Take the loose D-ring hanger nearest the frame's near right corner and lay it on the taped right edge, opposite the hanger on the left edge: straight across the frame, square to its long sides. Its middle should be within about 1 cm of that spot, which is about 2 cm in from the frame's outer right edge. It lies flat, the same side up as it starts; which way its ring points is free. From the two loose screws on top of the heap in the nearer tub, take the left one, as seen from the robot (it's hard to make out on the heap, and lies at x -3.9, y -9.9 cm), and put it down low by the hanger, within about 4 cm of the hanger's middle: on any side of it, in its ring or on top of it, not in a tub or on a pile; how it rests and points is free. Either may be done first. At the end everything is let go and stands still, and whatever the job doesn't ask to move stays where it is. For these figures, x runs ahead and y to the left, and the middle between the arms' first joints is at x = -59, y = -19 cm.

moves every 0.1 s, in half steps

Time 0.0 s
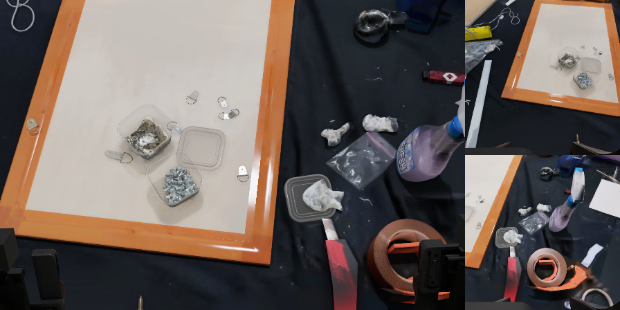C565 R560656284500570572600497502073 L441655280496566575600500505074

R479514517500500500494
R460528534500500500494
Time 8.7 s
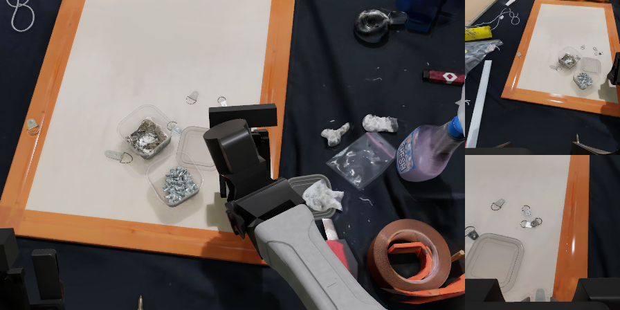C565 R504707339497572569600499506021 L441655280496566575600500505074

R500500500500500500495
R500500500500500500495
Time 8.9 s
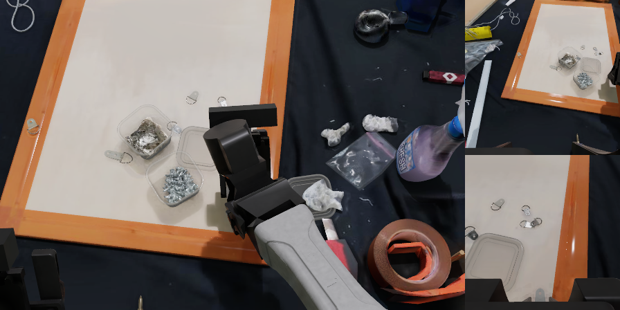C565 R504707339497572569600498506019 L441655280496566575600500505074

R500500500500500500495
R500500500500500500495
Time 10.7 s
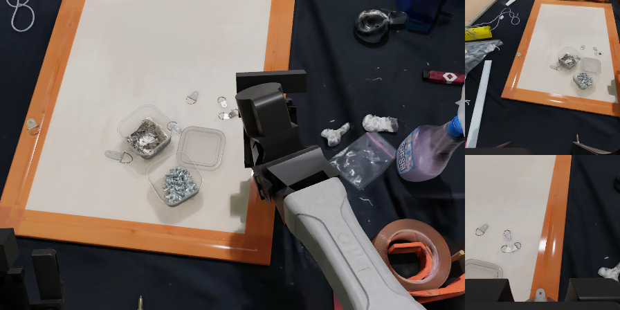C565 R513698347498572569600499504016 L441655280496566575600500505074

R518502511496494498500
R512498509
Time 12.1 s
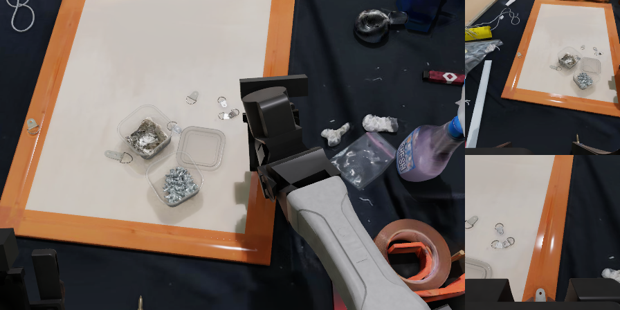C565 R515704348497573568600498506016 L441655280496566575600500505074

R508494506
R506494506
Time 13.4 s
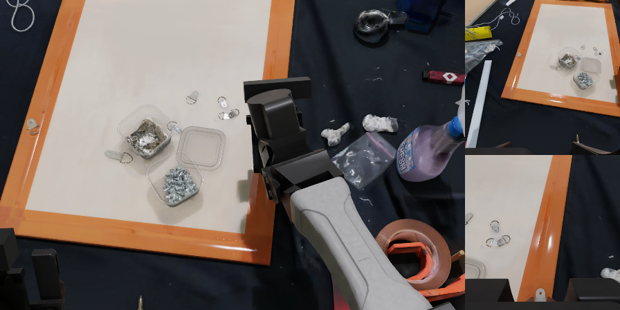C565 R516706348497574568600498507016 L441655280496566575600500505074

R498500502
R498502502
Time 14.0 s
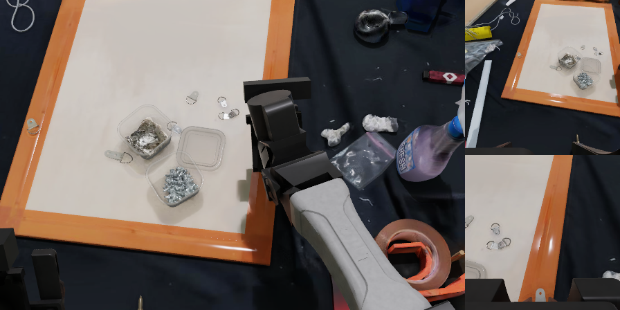C565 R516706349496572569600499507019 L441655280496566575600500505074

R500504496498500500508 L519514519496490496492
R500502496 L538526538492482492492
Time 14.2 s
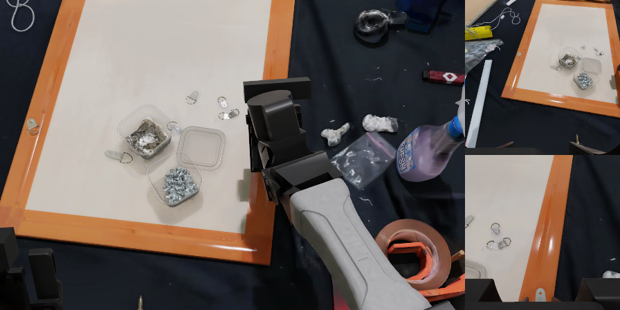C565 R516706349496572569600499507028 L442655281496566575600500506066

R500502496 L538528540492480490500
R502484494 L540536548493474488492
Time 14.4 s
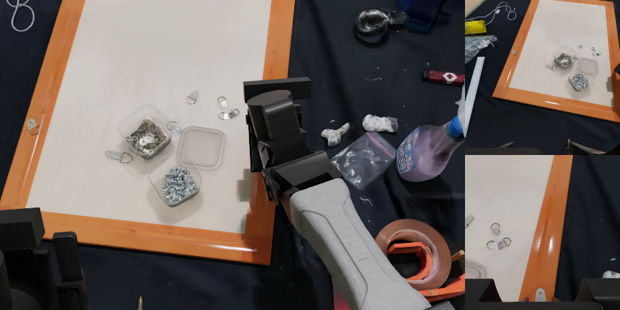C565 R516706349496572569600499507028 L446657284496568573600498507067

R502466492 L536536550493468488489
R503452488 L541534558493464488500
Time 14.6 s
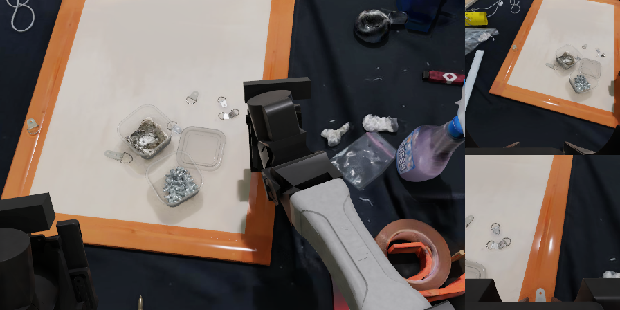C565 R516706348496572569600499507028 L450661288492571570599495516056

R509428478 L551536562493464486491
R515404469 L549540560491462486488
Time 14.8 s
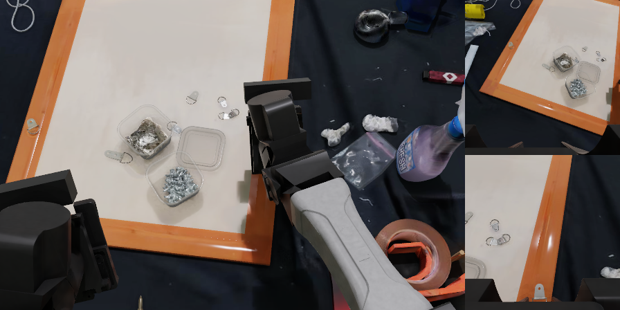C565 R516705347497574567600498507028 L455663293490572568597492523045

R519386469 L546540556491462486500
R532386457506498502500 L546542550489462485491
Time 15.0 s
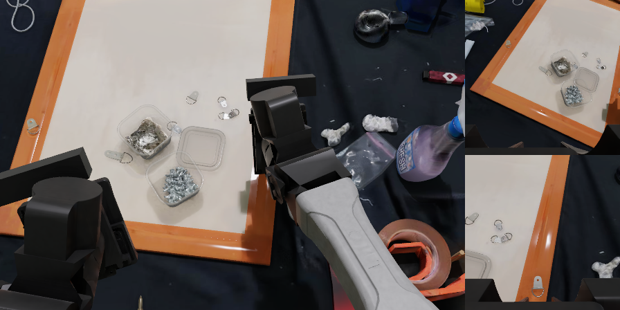C565 R517698344497574567600498507028 L459665299487573567595489530041

R544402446506498502500 L546548544487462487489
R555426434 L546552542485462487500
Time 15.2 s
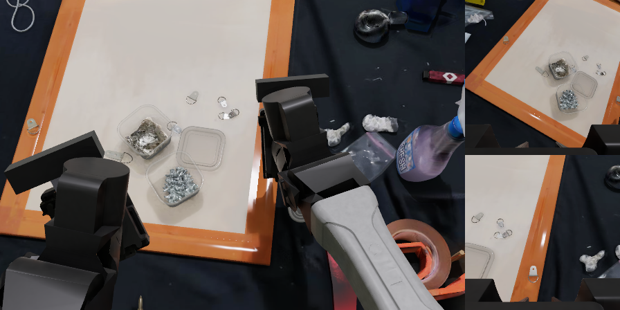C565 R520693340496574567600498508028 L462667302486575565592486536033

R540444462506498502500 L531542523486472491500
R536446468510498502500 L531546521484472491489
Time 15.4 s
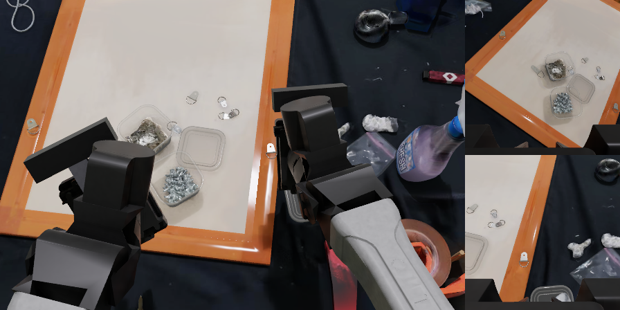C565 R525691334497576565600498507028 L467670307484576563589484543034

R534440463512496503500 L533546524484470491490
R542436446512496503500 L544550538484468489500
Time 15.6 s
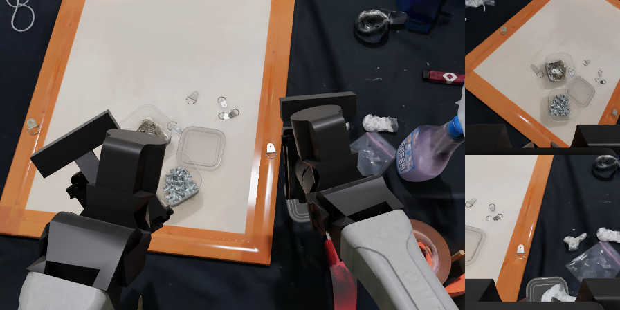C565 R527691331496576565600498508028 L469671309482578560586483549021

R534434467514496503500 L535548522484476493500
R535426474518498505500 L529556517482476493491
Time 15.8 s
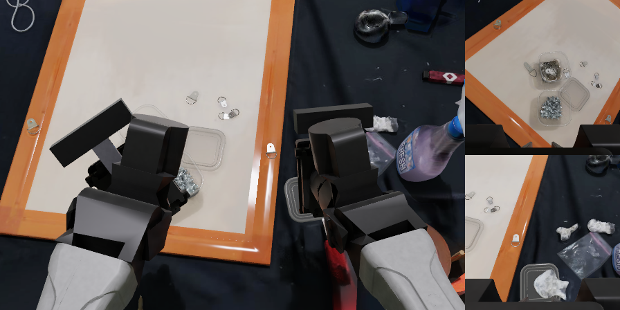C565 R531687325496576565600498508028 L474674314481580557581480555021

R535430472518496505500 L525558521480472491493
R544438450512496503500 L532562538482468489500
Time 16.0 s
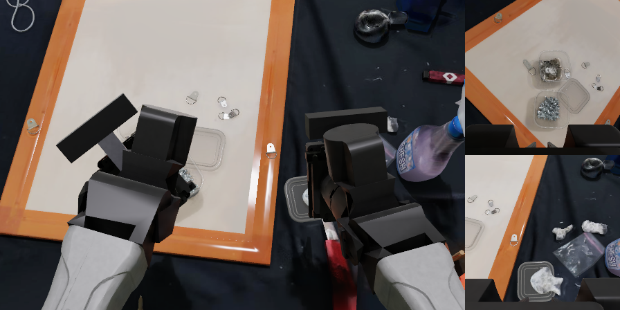C565 R534685321495575566600499509028 L476676318480581555577479560016

R534446465512496503500 L525558521482476493500
R534442467512496503500 L514566509480480495500
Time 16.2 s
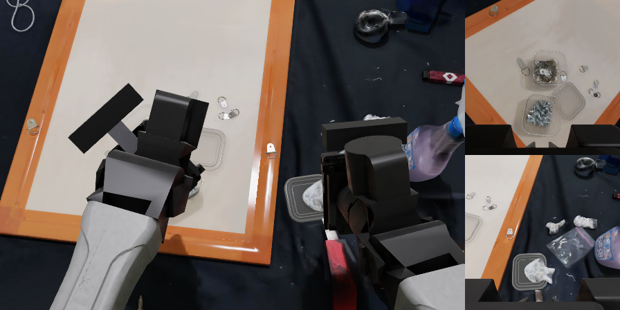C565 R537682318495574567600499509028 L478679322479582553573477564016

R536446462512496503500 L502564504480482497500
R538452452508496500500 L499560516484482495500
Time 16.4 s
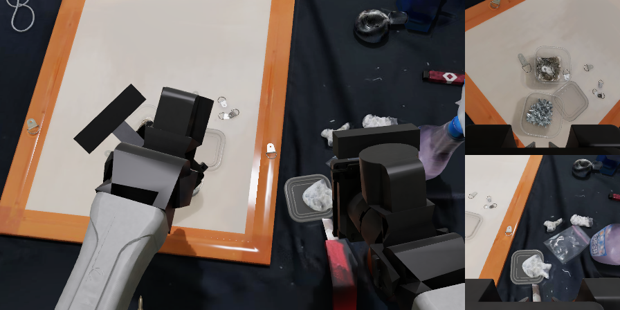C565 R541680314494574567600499510028 L480682323478584549570478568016

R536452460510496500500 L497560516486484495500
R530452467510496500500 L496556504486488497500
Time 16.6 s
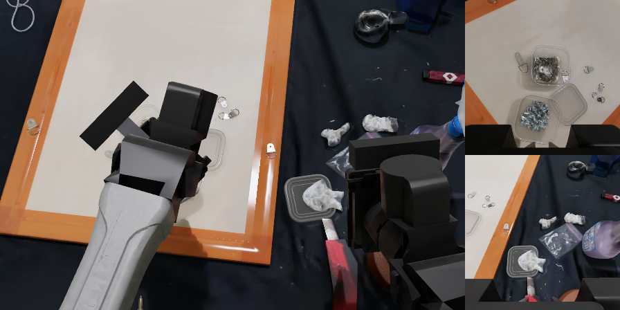C565 R543678312494573569600499510028 L480684325478585548568478570016

R523462469506496500500 L492548500486492499500
R519470473 L492538498488496499500
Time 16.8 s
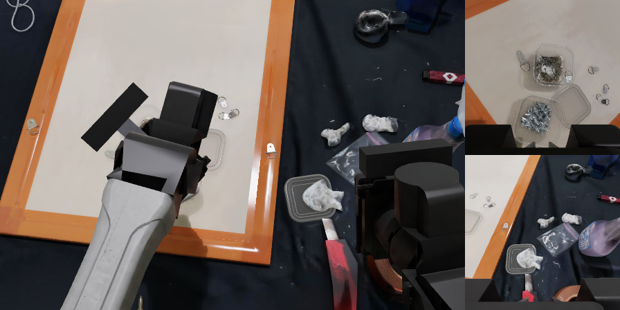C565 R545675309493571570599499511028 L480687326477586546566479572016

R517474475 L494534500490498500500
R515478475 L494534496490498500500
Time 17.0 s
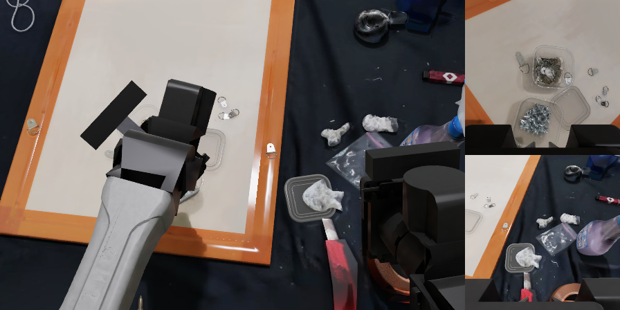C565 R547674308493571570599499511028 L480687327477586546566478572016

R513480477 L496536496490498502500
R513480477 L496538496490498502500
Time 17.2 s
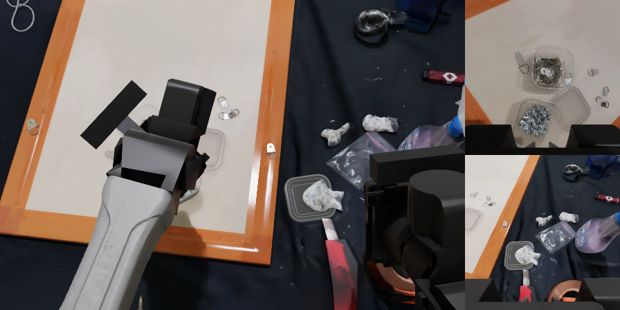C565 R547674307493571570599499511028 L480687327477586546566478572016

R513478479 L496538498490498502500
R515480477 L494538496490498502500
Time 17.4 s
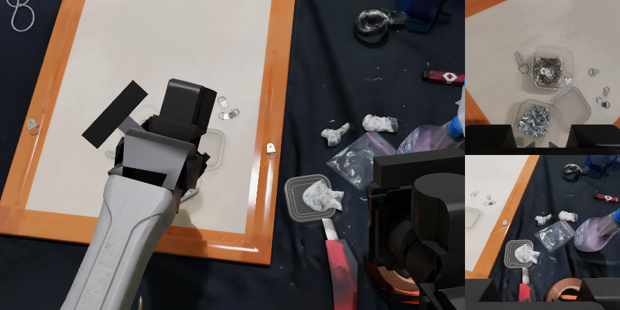C565 R548673306492571570599499511028 L480688328477586546566479572016

R511480482 L494534496492498500500
R507482486 L494532494492498500500
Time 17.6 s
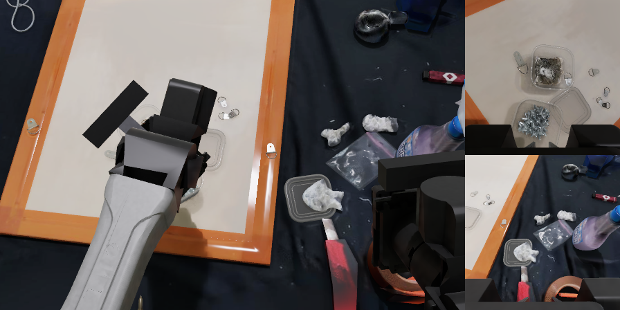C565 R549673305492571570599499511028 L480689328477586546566479572016

R504484490 L494530492492498500500
R504486492 L494530492492500500500
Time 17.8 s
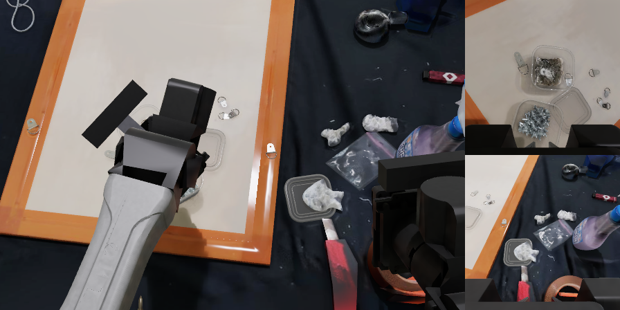C565 R549673305492571570599499511028 L480689328477586546566479572016

R504486492 L496530492492500500500
R504486492 L496530492492500500500
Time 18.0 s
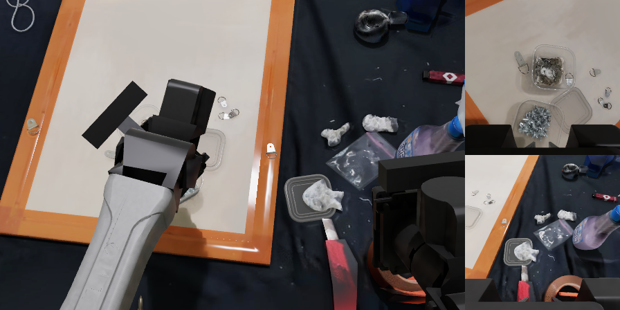C565 R549672304492571570599499512028 L480690328477586545566479572016

R502486494 L496526494492500502500
R502490496 L498522496494500502500
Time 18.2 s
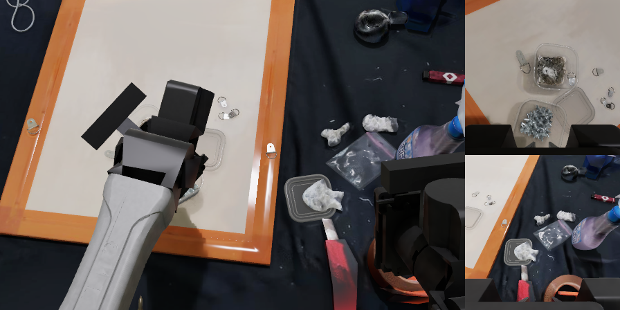C565 R549671304492571570599499512028 L479691327477587544566480573016

R500496498 L500518496
L500508496
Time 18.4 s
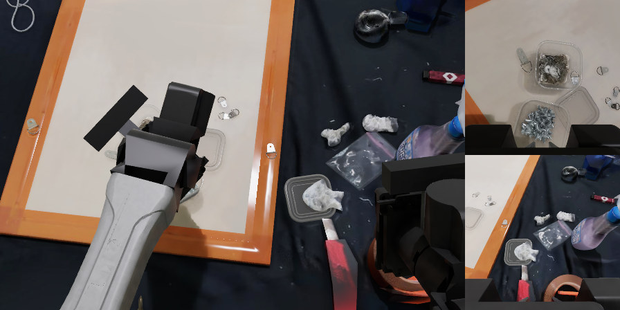C565 R549671304492571570599499512028 L479693327477587543566481573016

hold
hold
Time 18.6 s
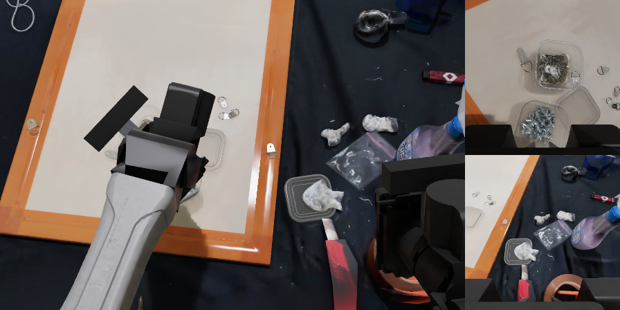C565 R549671303492571570599499512028 L479693327477587543566481573016

L500496498
hold
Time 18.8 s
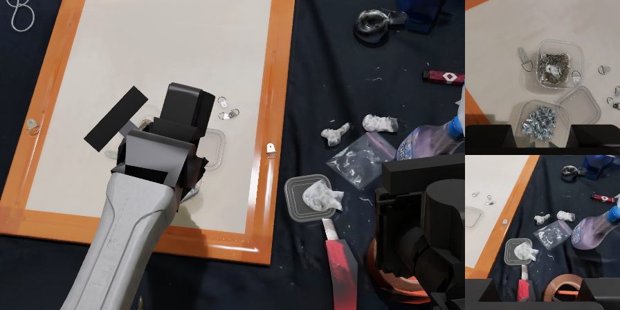C565 R549671303492571570599499512028 L479693327477587543566482573016

L500496500
L500496502
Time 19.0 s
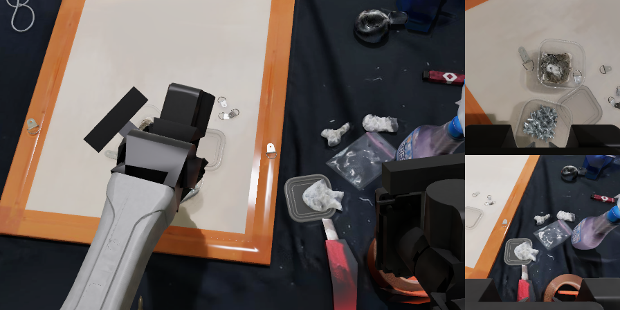C565 R549671303492571570599499512028 L479693327477588542566482573016

L502496502
L502496502
L502496502
L500496504
L500496504
L500496502
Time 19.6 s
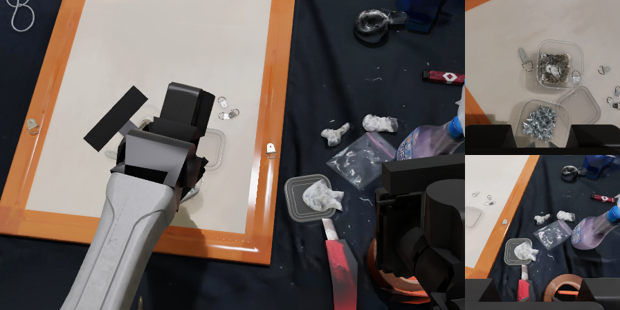C565 R549671303492571570599499512028 L479692327477587543566482573016

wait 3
L494510508
L489518516
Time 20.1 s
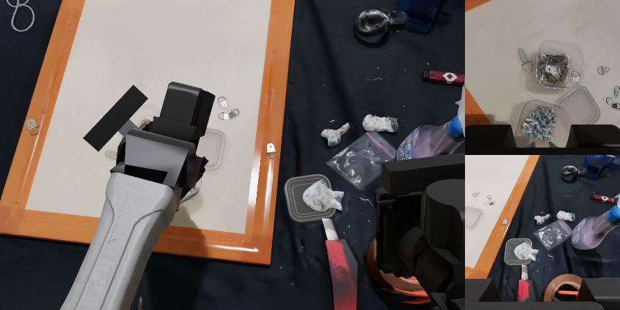C565 R549671303492571570599499512028 L479692327477587543566482573016

L487528523
L483532527
